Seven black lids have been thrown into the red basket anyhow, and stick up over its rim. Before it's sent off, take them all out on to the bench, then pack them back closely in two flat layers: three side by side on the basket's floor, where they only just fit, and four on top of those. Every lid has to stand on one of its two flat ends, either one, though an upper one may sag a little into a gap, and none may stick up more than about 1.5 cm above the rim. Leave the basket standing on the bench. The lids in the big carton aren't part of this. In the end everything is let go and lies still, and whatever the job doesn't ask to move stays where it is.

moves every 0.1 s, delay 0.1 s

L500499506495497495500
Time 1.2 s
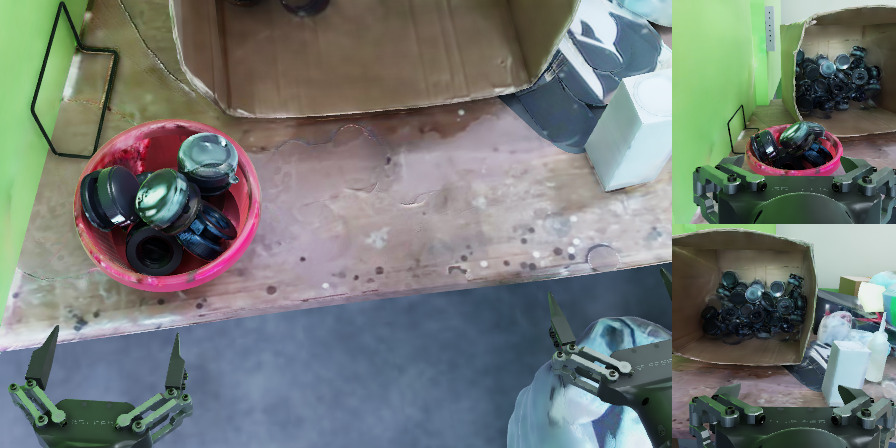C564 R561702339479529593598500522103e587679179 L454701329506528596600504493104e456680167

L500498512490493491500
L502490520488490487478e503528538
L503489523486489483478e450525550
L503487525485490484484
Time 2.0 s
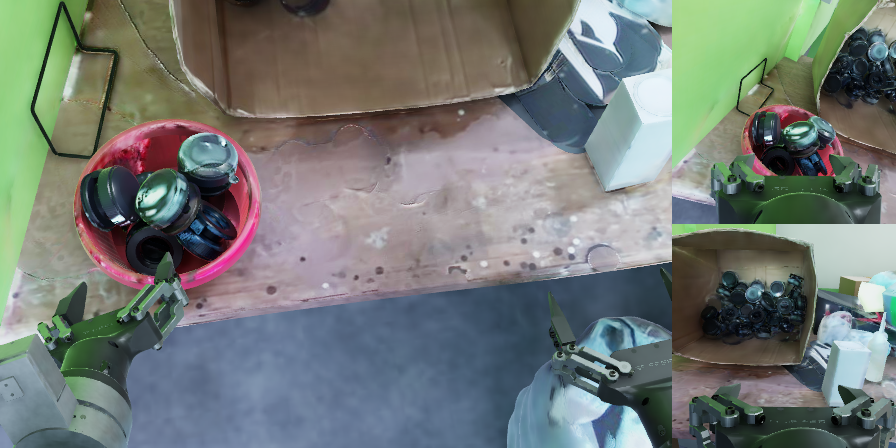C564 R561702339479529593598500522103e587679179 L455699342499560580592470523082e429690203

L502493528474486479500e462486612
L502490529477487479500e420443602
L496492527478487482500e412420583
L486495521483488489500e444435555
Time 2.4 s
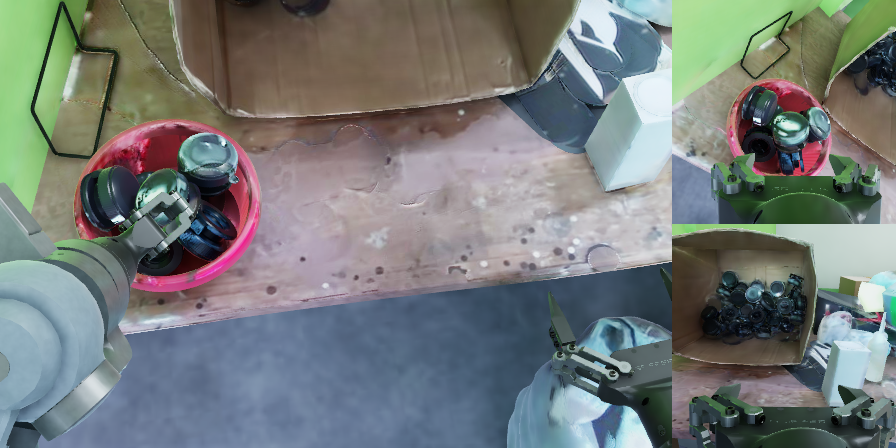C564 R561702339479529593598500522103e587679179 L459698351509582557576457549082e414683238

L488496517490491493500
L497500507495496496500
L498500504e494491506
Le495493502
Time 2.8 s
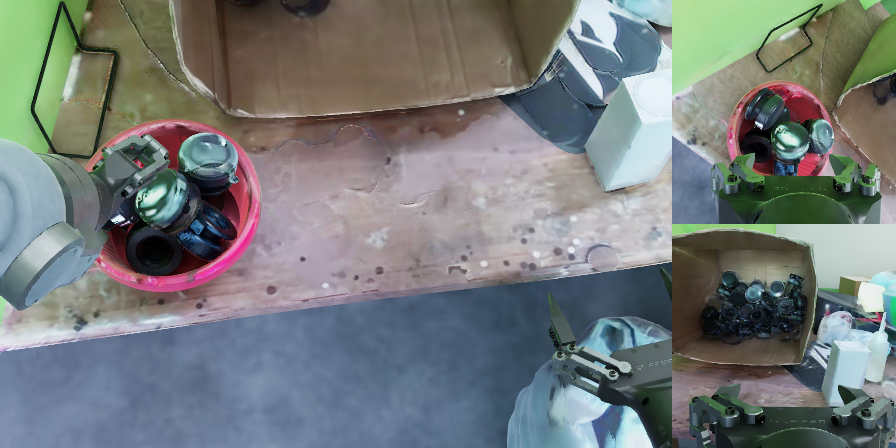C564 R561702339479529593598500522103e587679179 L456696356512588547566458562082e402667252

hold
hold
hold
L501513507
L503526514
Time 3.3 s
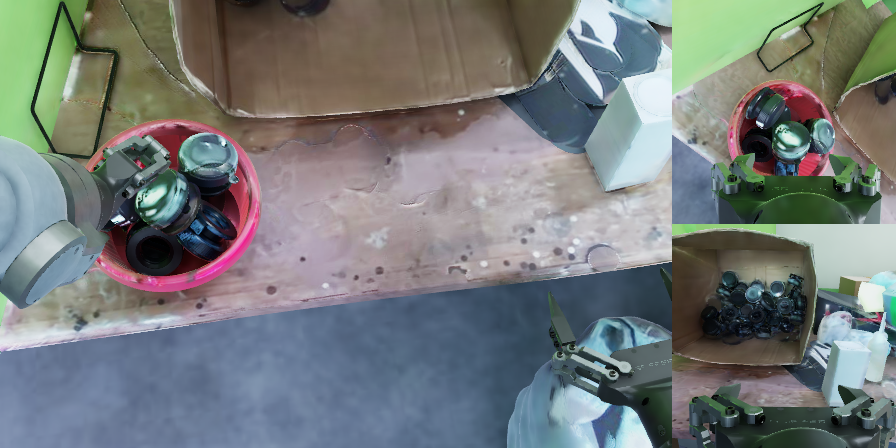C564 R561702339479529593598500522103e587679179 L456697357511588547566458562082e401666253

L503524509e494491503
L502522508498501499500e491487504
L497519512
L500522509
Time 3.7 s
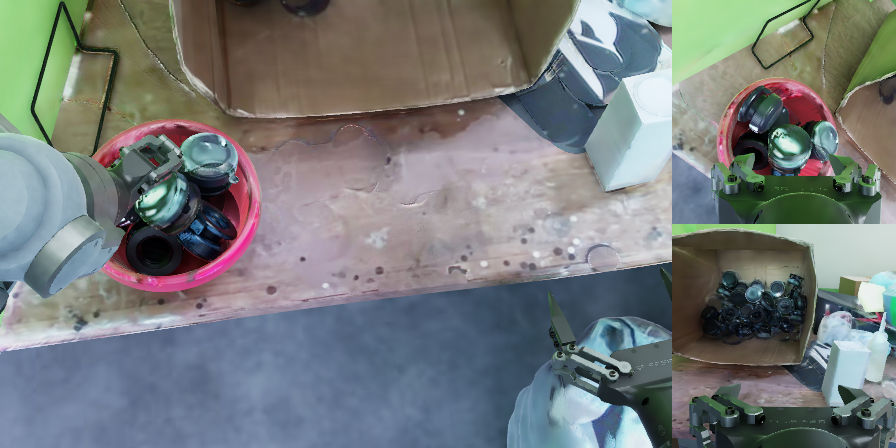C564 R561702339479529593598500522103e587679179 L457706362512588546566458562082e400664254

L502518507
L502515506e496493504
L501512505e494490504
L497508505
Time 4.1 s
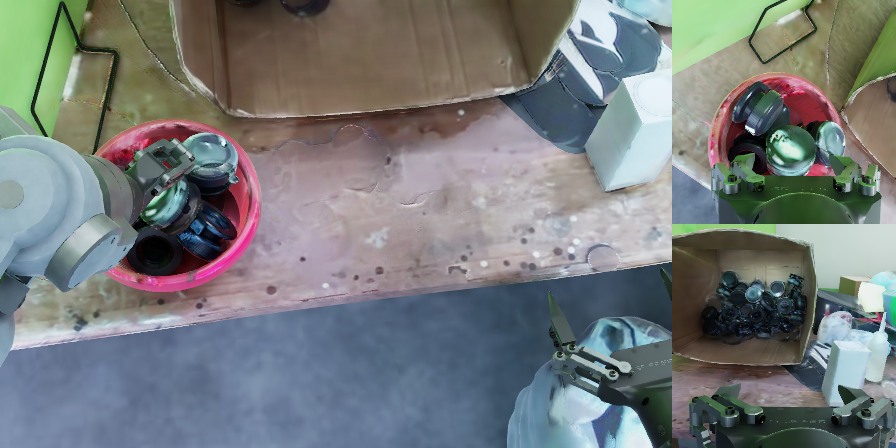C564 R561702339479529593598500522103e587679179 L459713365513588546567458562082e401664256

L499506503
L501506503
L502507503
L501508503e496493503
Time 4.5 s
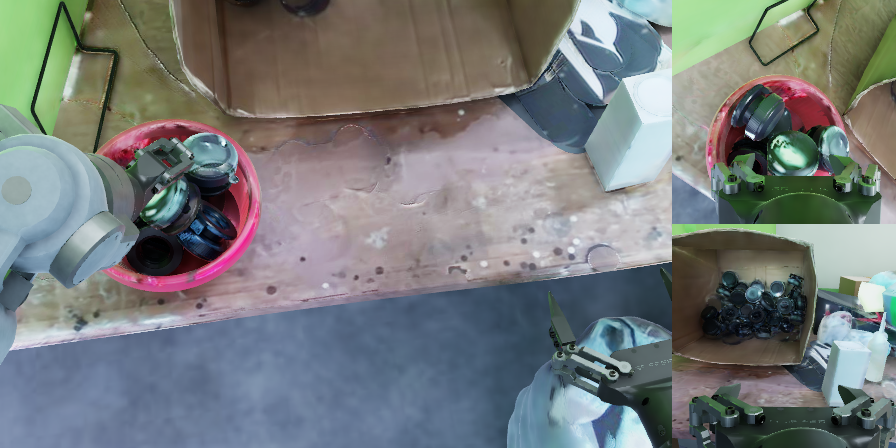C564 R561702339479529593598500522103e587679179 L458715366512588546566458562082e401663257

L501507503e495492503
L498503502500500500464
L499500501500500500464
L499500500500500500474
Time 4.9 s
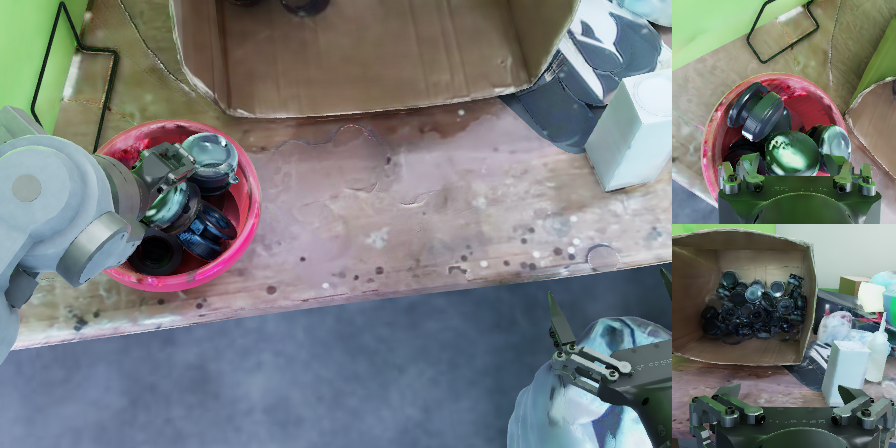C564 R561702339479529593598500522103e587679179 L459717367513588546566458562065e400662258

L499500499500500500490
L499500499500500500490
L500500499500500500490
L500501500
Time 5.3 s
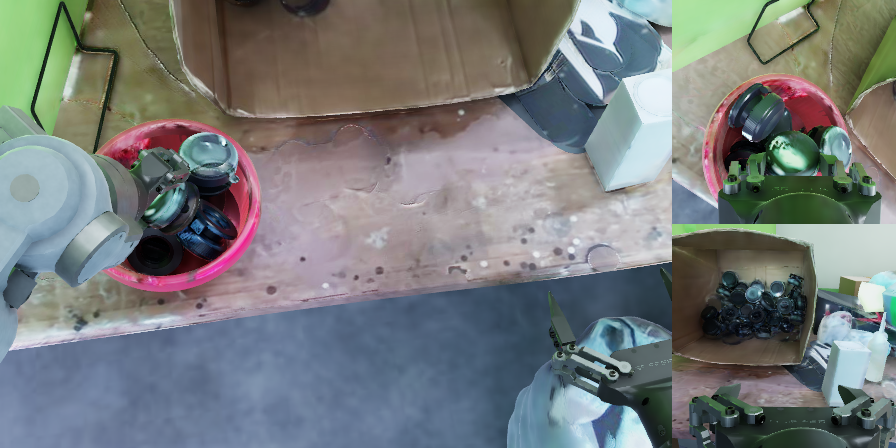C564 R561702339479529593598500522103e587679179 L459717367513588546566458562057e399661258

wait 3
L497489499
L493478498
L491462500
L493453501
L497468502
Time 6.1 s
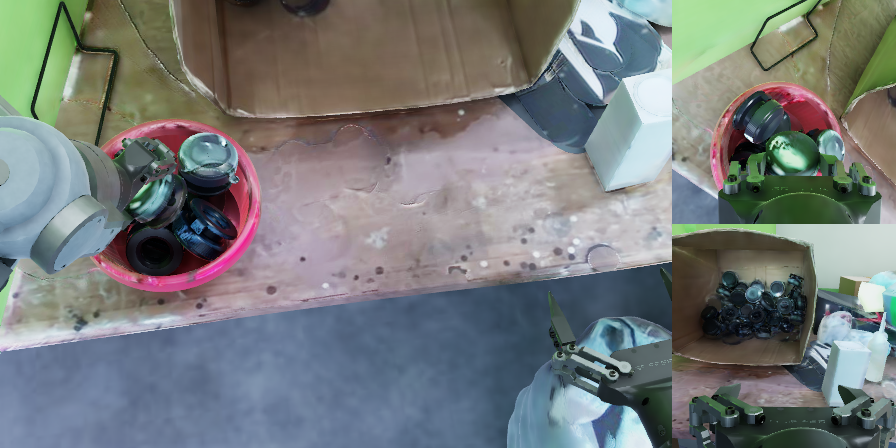C564 R561702339479529593598500522103e587679179 L456708366513589545566459563057e398659258

L498488502e495491502
L500500499e496494501
L499498501
L501497502
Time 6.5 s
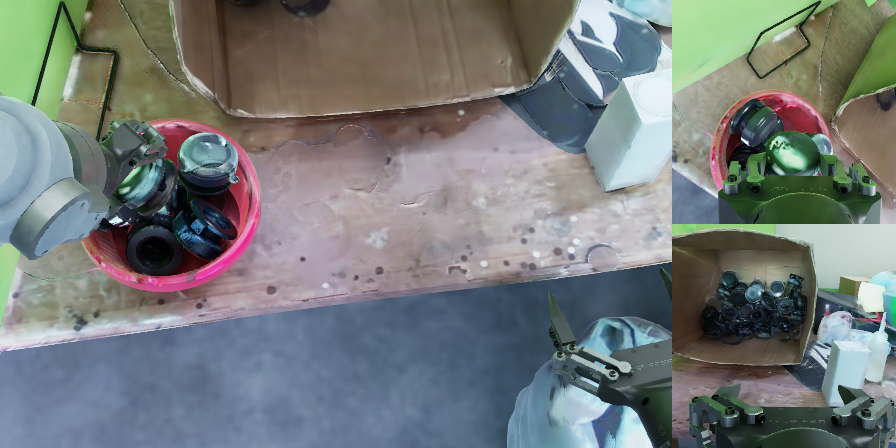C564 R561702339479529593598500522103e587679179 L455703366513588545566458562057e396655259

L501498501
L500498501
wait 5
L512500507502503505490
L525500514504507509490
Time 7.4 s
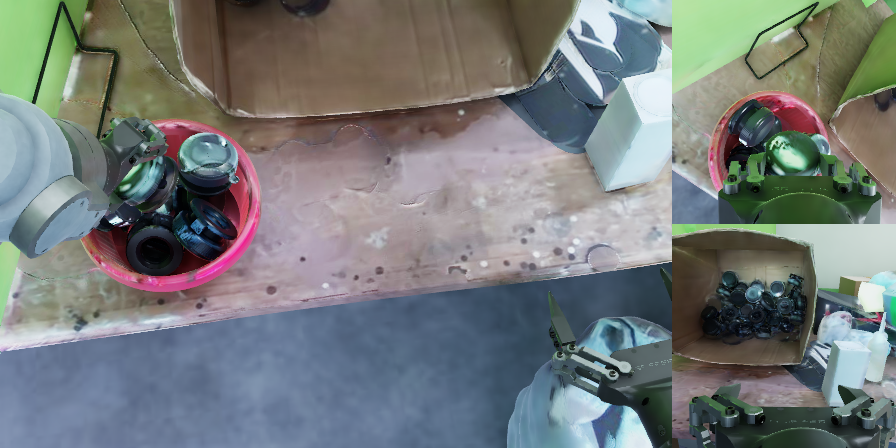C564 R561702339479529593598500522103e587679179 L456702367512588546567459561057e397655261

L547502521506513513490
L553504527507515518490e531500545
L561512529507516519490e537500547
L555518530508516520490
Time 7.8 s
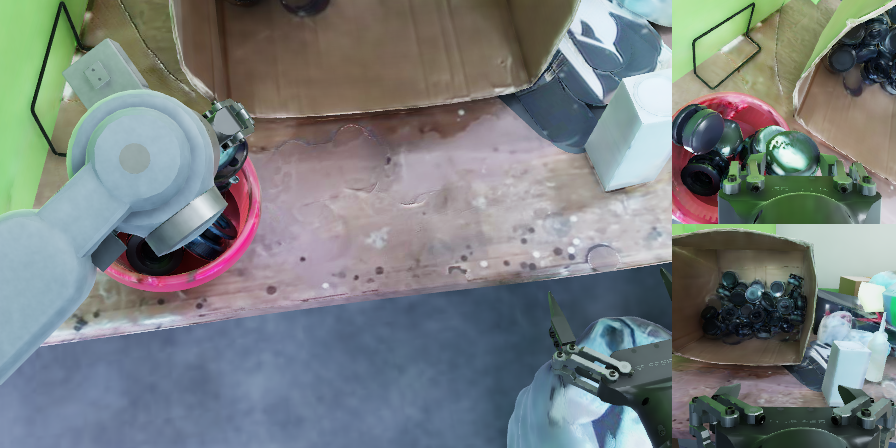C564 R561702339479529593598500522103e587679179 L475703376502584555584469544057e408657274

L552529527507515519490
L549535525506514517490
L545540524506513516490
L542543524506512516490
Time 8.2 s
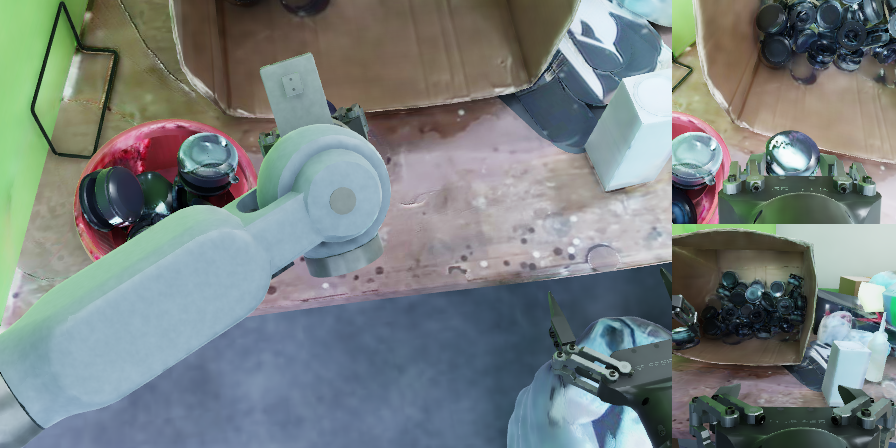C564 R561702339479529593598500522103e587679179 L498714387495575566597488521057e426660287

L527548515503508512490
L511550508501503507490
L497537503e513515494
L498524498e507512494
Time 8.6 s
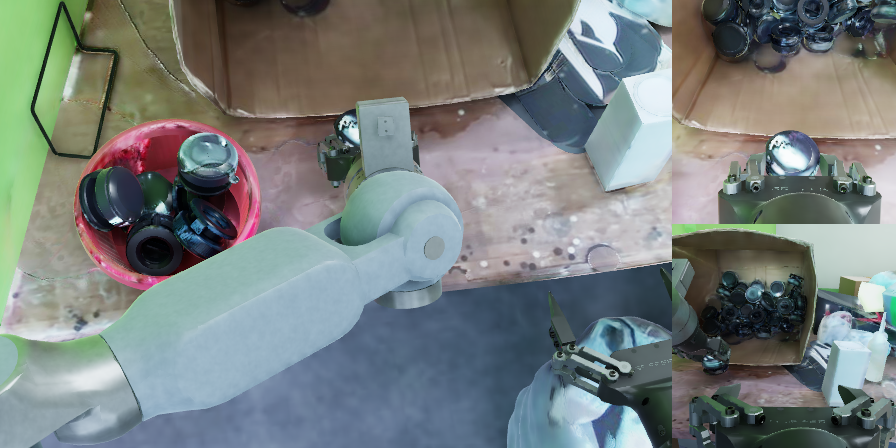C564 R561702339479529593598500522103e587679179 L508731392492570571599501511057e439663290

L500510499
L501503500
hold
hold
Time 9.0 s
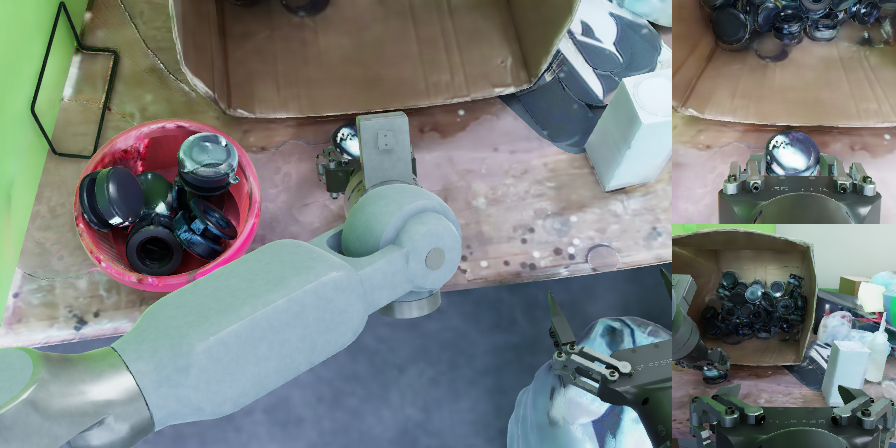C564 R561702339479529593598500522103e587679179 L508735392491571570599501511057e441666289

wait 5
L500500500500500499518
L500500500500500499518
L499500500500500500514
hold
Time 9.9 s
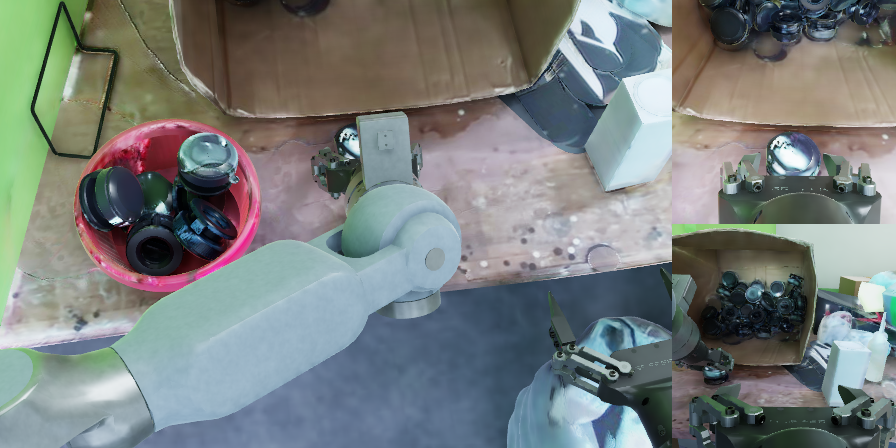C564 R561702339479529593598500522103e587679179 L508735392492571570599501511072e441666289

hold
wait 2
L500489494
L501478488
L494469486495509503500
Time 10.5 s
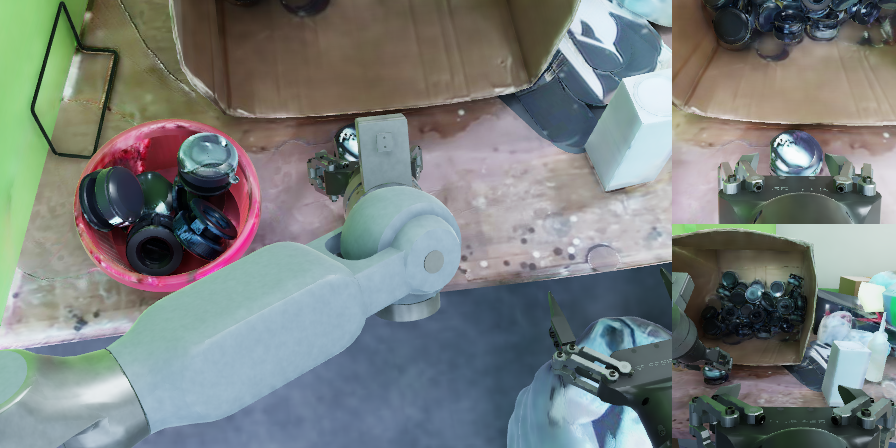C564 R561702339479529593598500522103e587679179 L507733390491571570599501512074e438665289

L485466484490517506500
L473469491489520508508
L476478493488522507508
L472484493488522508506
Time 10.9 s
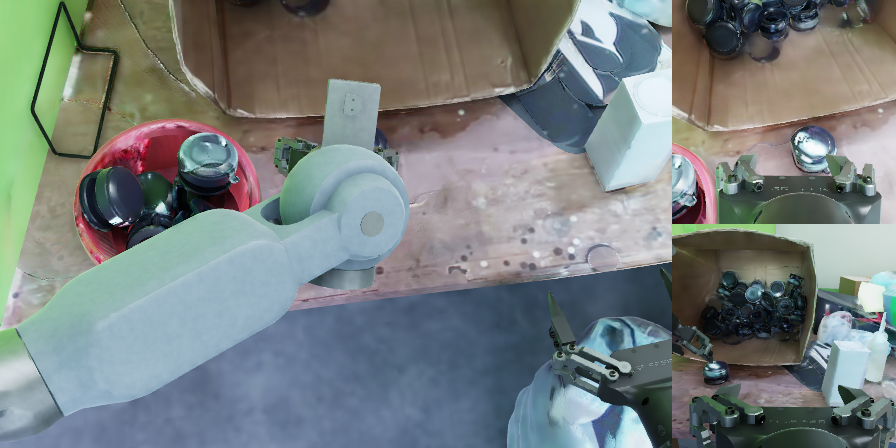C564 R561702339479529593598500522103e587679179 L500723384500581559598511486078e426653290

L469485493488521509500e472411519
L470484493487521509500e488374528
L461480499489522512500e511365524
L455480501489522513500
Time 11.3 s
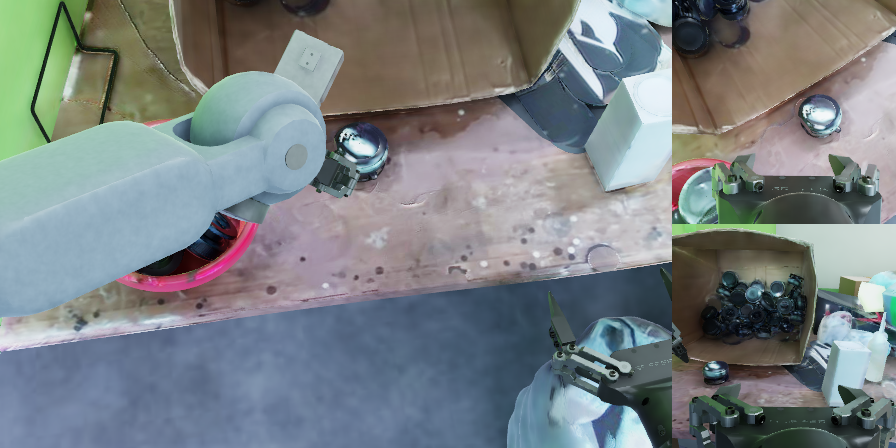C564 R561702339479529593598500522103e587679179 L491719379508591541587514452081e419620296

L459482498488521512500
L460483498488520511500
L461483498488521511500
L462484497488521510500e534473503
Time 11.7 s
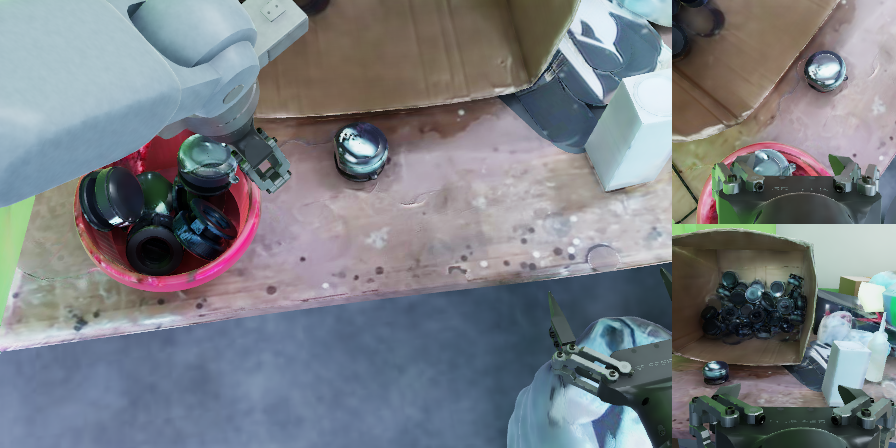C564 R561702339479529593598500522103e587679179 L477713376504598521563514423081e433586300

L465485496488520510500e533481505
L465484497488521510500
L467485497488521509500
L467485498488520510500
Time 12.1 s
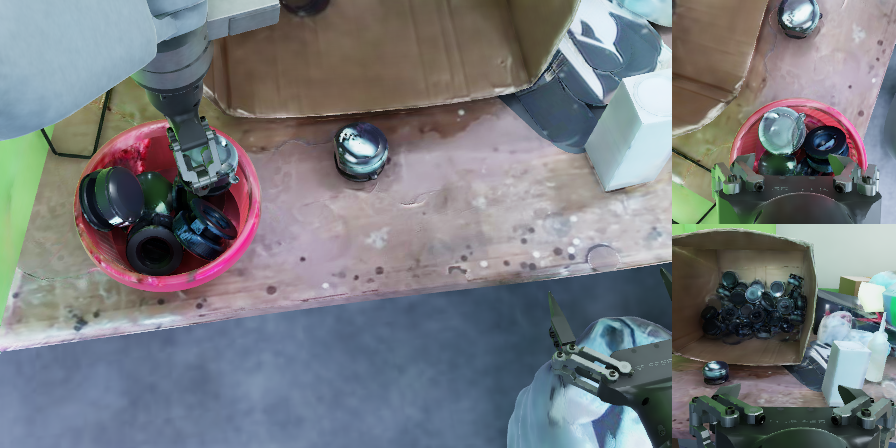C564 R561702339479529593598500522103e587679179 L464708372493600502533504406081e445580302

L469485497488520510500
L475489497491517507500e503509504
L479492498493513505500e494510503
L492497499496506502500
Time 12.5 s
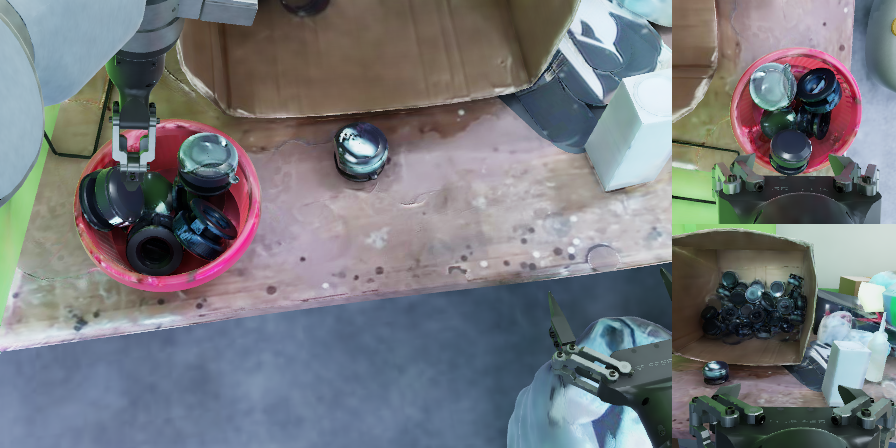C564 R561702339479529593598500522103e587679179 L451703371479597490506492401081e451581303

L501499502
L502499501
hold
hold
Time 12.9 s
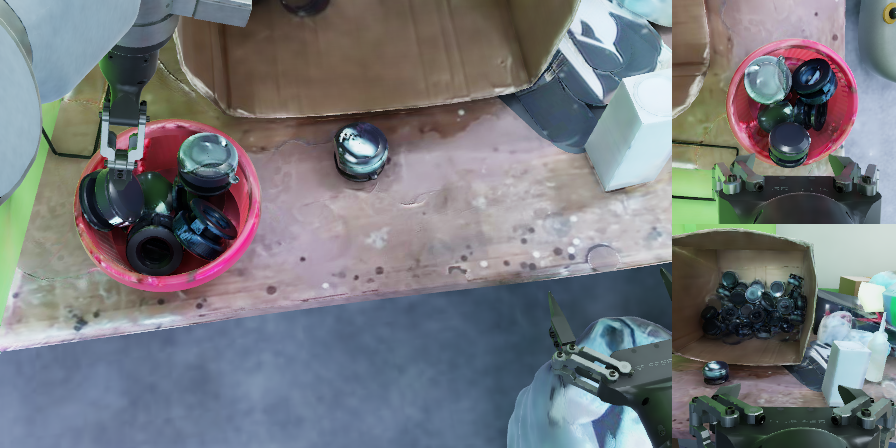C564 R561702339479529593598500522103e587679179 L450703371478597489503490401081e450583304

L497514499500502499500
L493528497500503499500
L494524496
L495521496499502500500e482517501
L494521499501503499500e478519500
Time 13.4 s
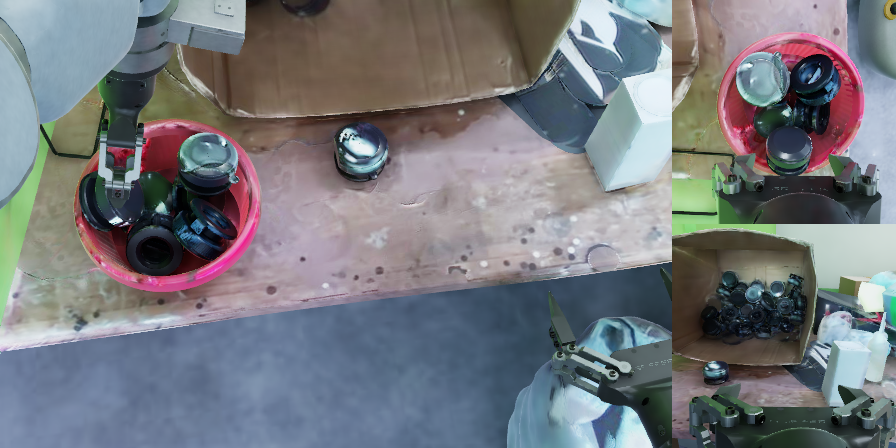C564 R561702339479529593598500522103e587679179 L448711370477597490500490401081e448587305

L497524495
L498518497
L499514499
L497511500e490513500
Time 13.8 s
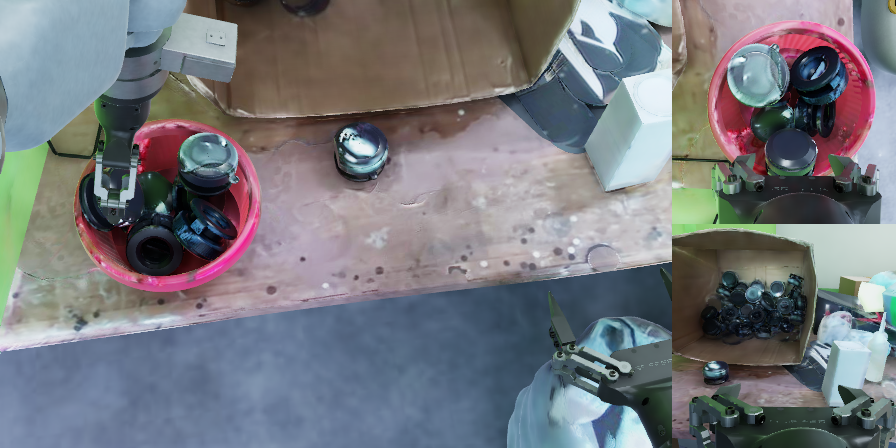C564 R561702339479529593598500522103e587679179 L446719369479597490498490401081e443593305

L497509500e489513499
L500507499
L500507499
L498507500
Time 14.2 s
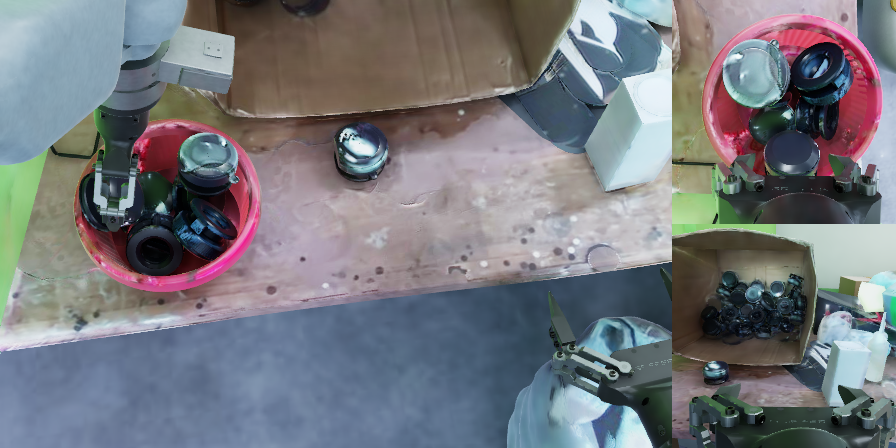C564 R561702339479529593598500522103e587679179 L446722369479597490498490401081e440596305

L498508500
L498506500e493510499
L498503501500501500464e493508499
L501502499499500500464
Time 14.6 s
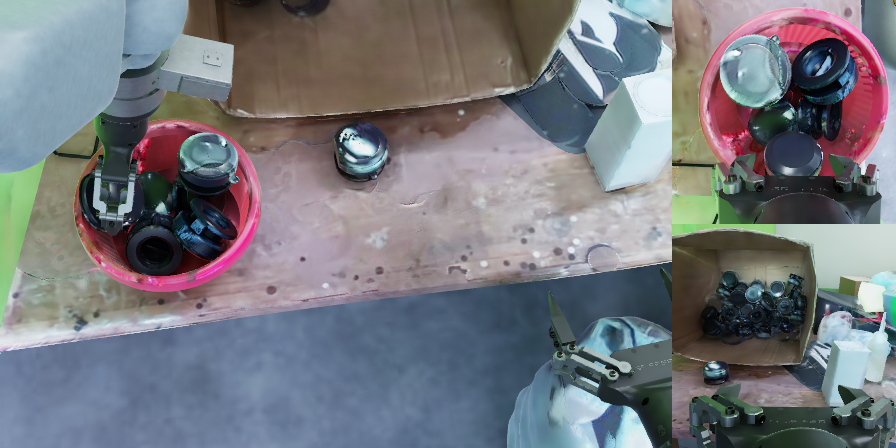C564 R561702339479529593598500522103e587679179 L445724369478597491498490401077e439598306

L501500500500500500474
L501500500500500500487
L501500500500500500487
L501500501500500500487
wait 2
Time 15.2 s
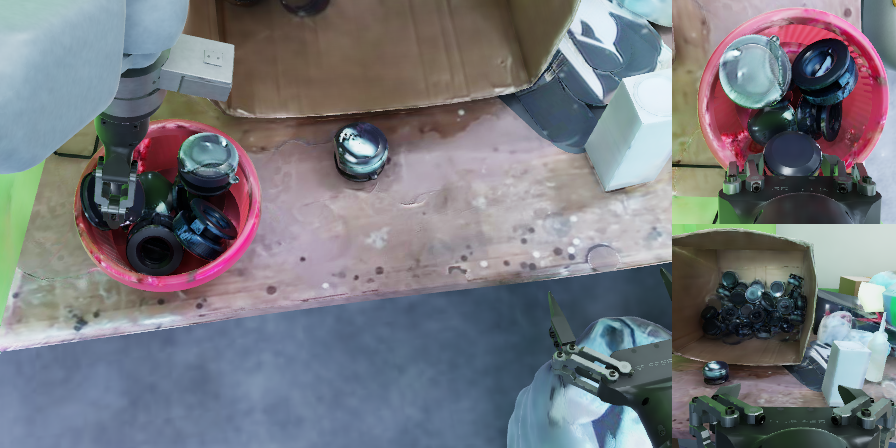C564 R561702339479529593598500522103e587679179 L445724369478597490498490401060e439599306

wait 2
L500491500
L500482500
L499471501
L499466501
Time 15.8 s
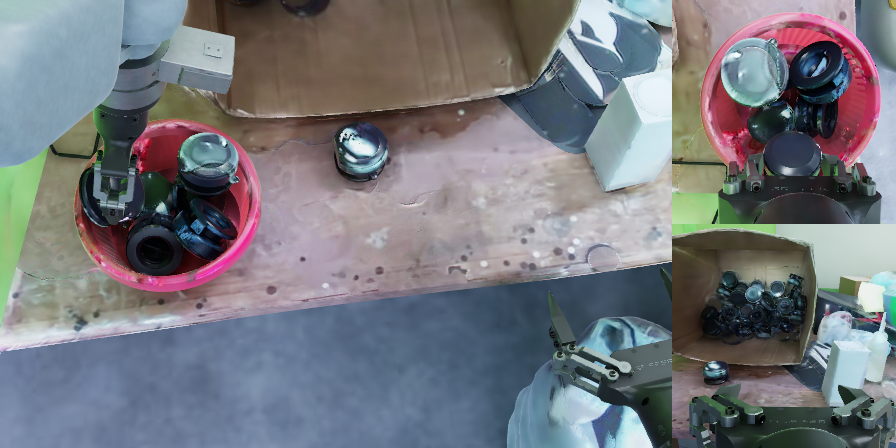C564 R561702339479529593598500522103e587679179 L445720368478597490498489401060e438596305

L499461501e489479490
L499458501e488479489
L500475501
L500491501
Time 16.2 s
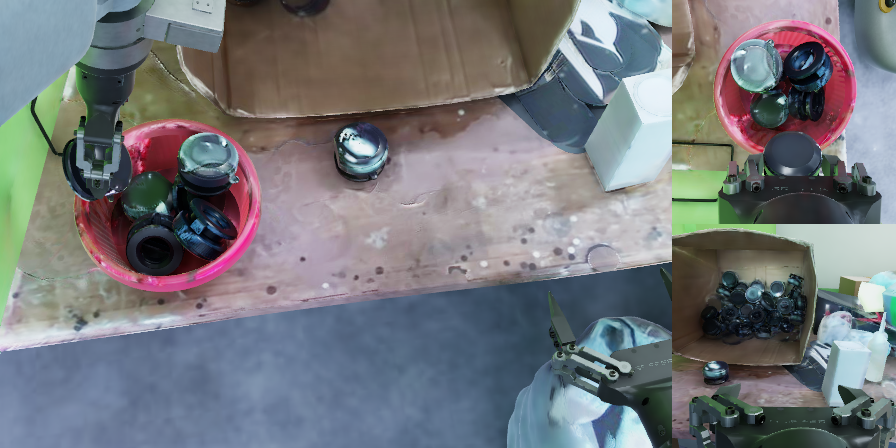C564 R561702339479529593598500522103e587679179 L445706369478597490498489401060e435589302

L498501498
L498500499
L498500500
L498500500
L498500500
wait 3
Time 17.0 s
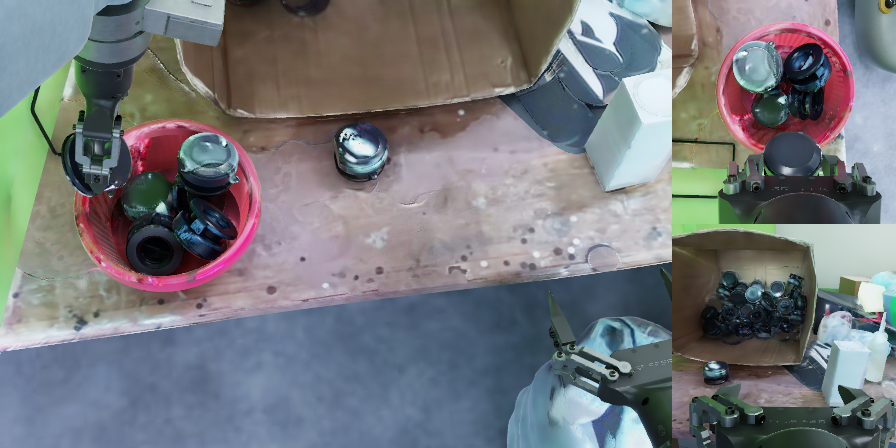C564 R561702339479529593598500522103e587679179 L445705369478597490498489401060e434588301

hold
L507498501503496497490
L514496503507491494490
L525492504510486489490
L533491503512483487490
L534491503513482486490
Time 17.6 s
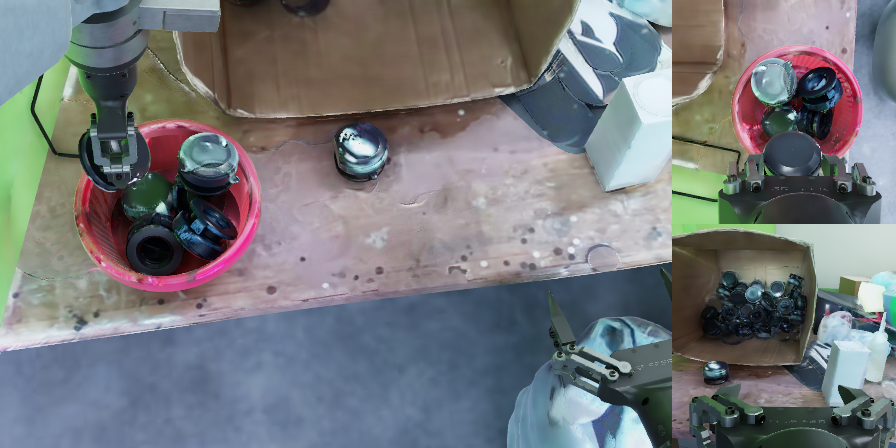C564 R561702339479529593598500522103e587679179 L451703370490599499514500401060e427586298

L536493501513482486490
L536496501513482486490e485486484
L536498500513483487490e490486486
L531502500513482488490
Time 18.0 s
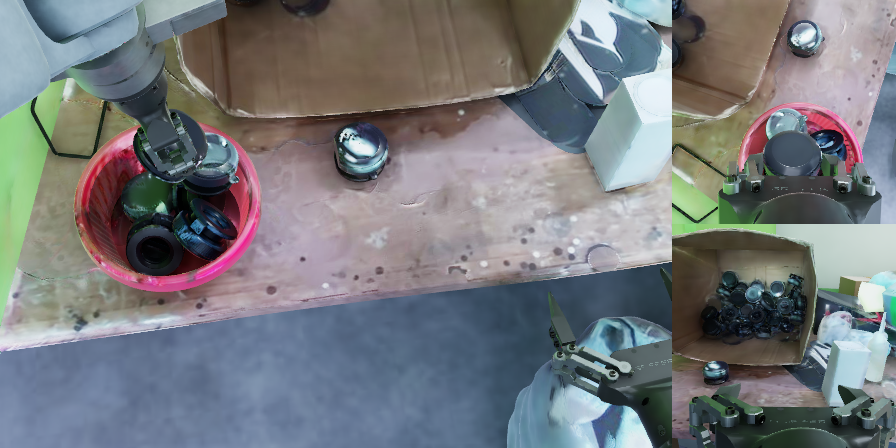C564 R561702339479529593598500522103e587679179 L465700372509598518544513411060e416585290

L532508499512482487490
L536514498512483486490
L538516499512483486490e492520500
L537521498512482486490e499521506
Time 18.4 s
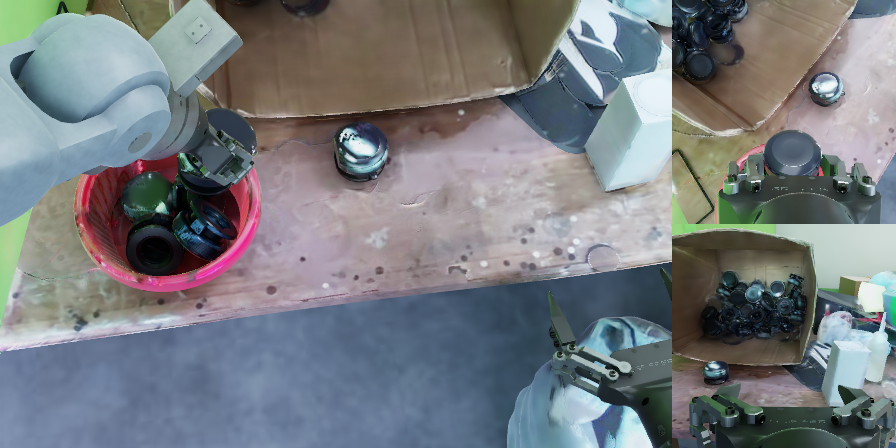C564 R561702339479529593598500522103e587679179 L477703374519589541570517430060e408593287

L534524499513482487490
L535532496512482486490
L535532498512482486490
L536534498511482486490
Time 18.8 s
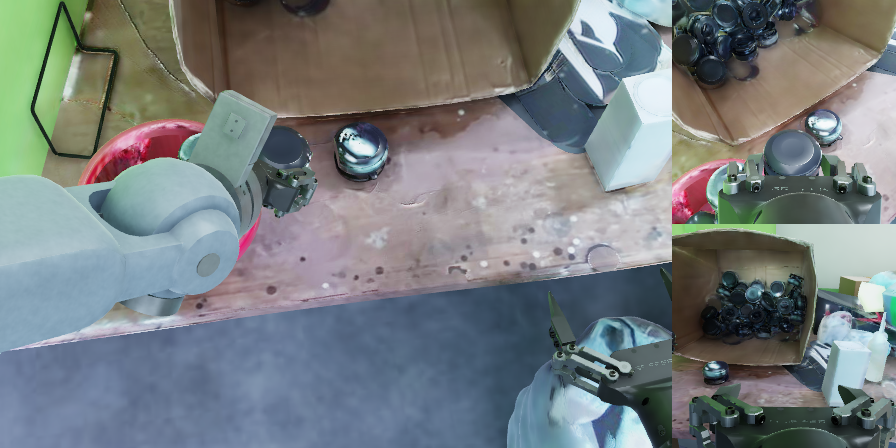C564 R561702339479529593598500522103e587679179 L490713376521574564589513456060e409607290

L535536499512481486490
L524541500508488491490e521560508
L513547498503494495490e516552501
L499532503501496498490
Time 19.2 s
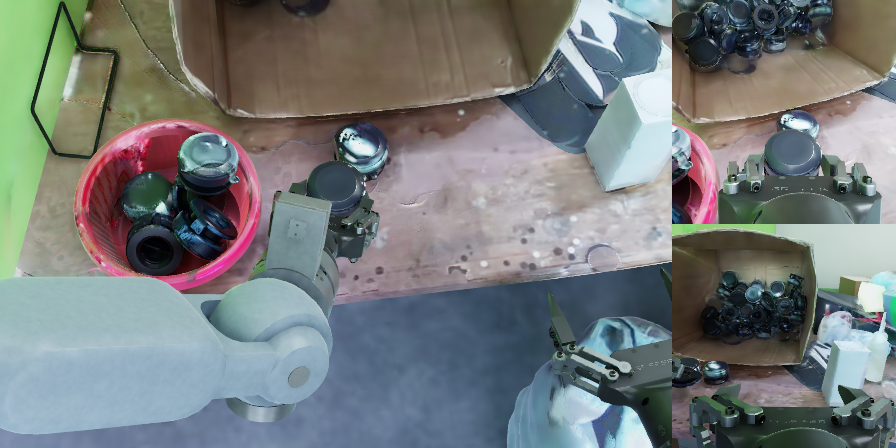C564 R561702339479529593598500522103e587679179 L502728375518562577597502476060e417628296

L500519502
L500505504
L501503501
hold
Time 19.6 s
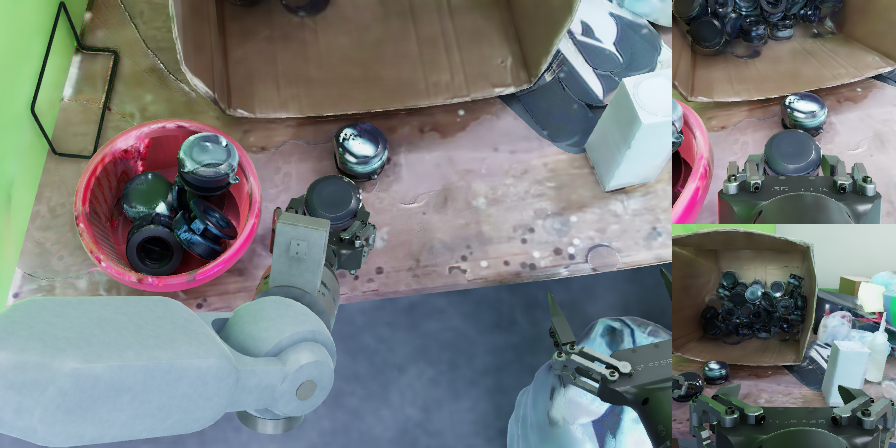C564 R561702339479529593598500522103e587679179 L501735375516562577598501478060e420635295

hold
L502500500
L502500500
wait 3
L500500500500500500515
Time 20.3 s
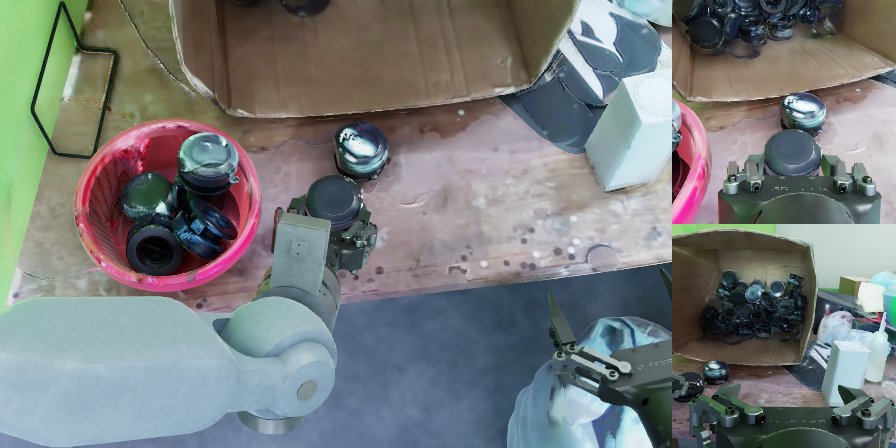C564 R561702339479529593598500522103e587679179 L502735375517561577598501478060e420635295

L500500500500500500515
L500500500500500500512
hold
hold
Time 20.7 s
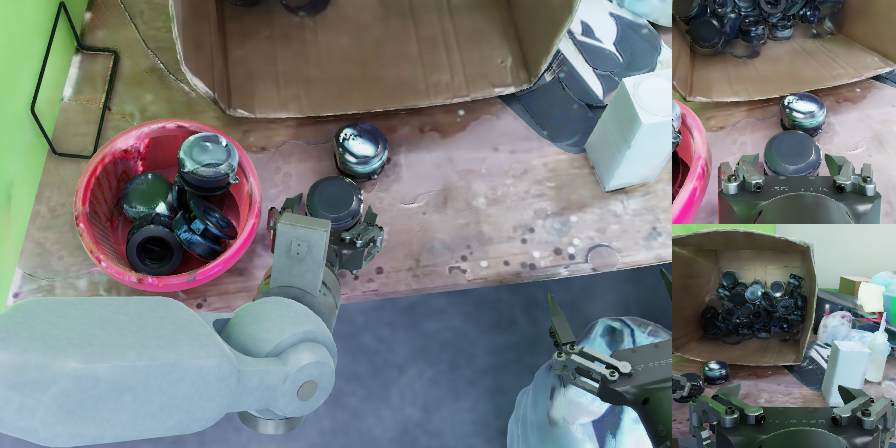C564 R561702339479529593598500522103e587679179 L502735375517561577598501478073e420635295

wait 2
L500488500
L500477500
L491459500498502501500
L484449498496504502500
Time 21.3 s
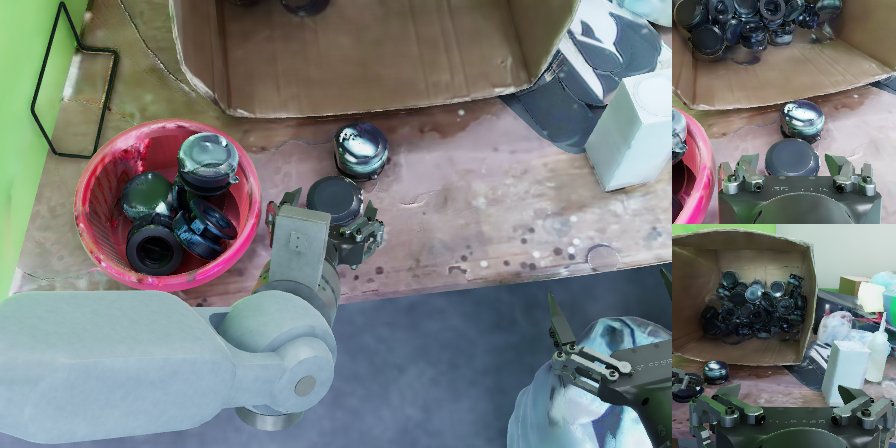C564 R561702339479529593598500522103e587679179 L501730375517562576597501477074e417631294

L472445497495507503500e459461472
L468450493492511504500e457462464
L456457492490512505494
L455458494490513506494
